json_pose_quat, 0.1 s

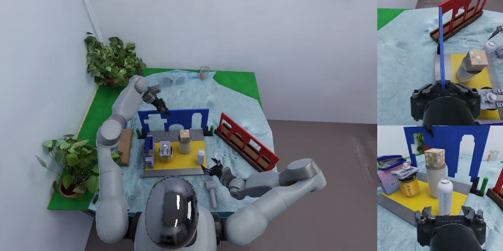R 437 -143 132, 71 49 -50, 56 -83 0, 77. L 694 90 267, 4 -51 -86, -100 -8 0, 8. Camera -132 -40 1397, 55 1 -84, 2 -100 1
{"right": {"position": [0.437, -0.143, 0.132], "rotation": [0.148, -0.828, -0.254, -0.477], "gripper": 0.077}, "left": {"position": [0.694, 0.090, 0.267], "rotation": [0.180, 0.708, -0.655, 0.194], "gripper": 0.008}}

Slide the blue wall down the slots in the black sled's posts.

{"right": {"rotation": [0.149, -0.828, -0.254, -0.477], "gripper": 0.078}, "left": {"position": [0.693, 0.091, 0.251], "rotation": [0.180, 0.709, -0.654, 0.194], "gripper": 0.000}}
